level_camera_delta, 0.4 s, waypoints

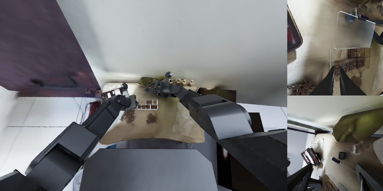R 50 643 411, -78 48 40, 57 81 15, 79. L -40 661 320, 51 79 33, 84 -54 -1, 9. Base. Camera 697, 0 87 49, 100 0 0

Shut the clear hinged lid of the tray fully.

R492481496502496497486 L498507497498499501501 B500500500
